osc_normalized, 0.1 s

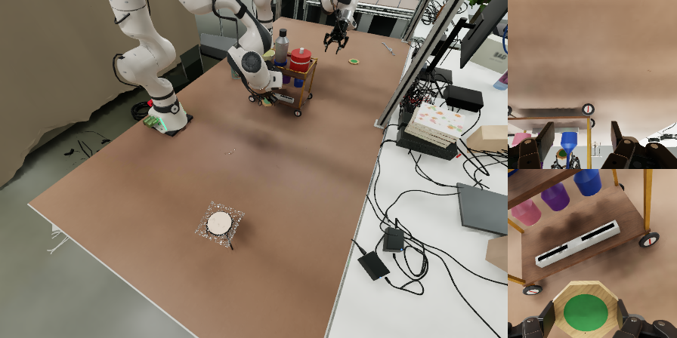R 433 -258 141, -8 59 -80, 92 -26 -29, 69. L 563 336 157, 2 -76 -65, 100 1 2, 66. Camera 825 -1088 780, -30 52 -80, 87 49 -1

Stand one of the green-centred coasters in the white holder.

[0.022, 0.155, 0.012, 0.134, -0.089, 0.054, 0.34, 0.071, 0.145, -0.039, 0.104, 0.002, 0.003, -0.86]
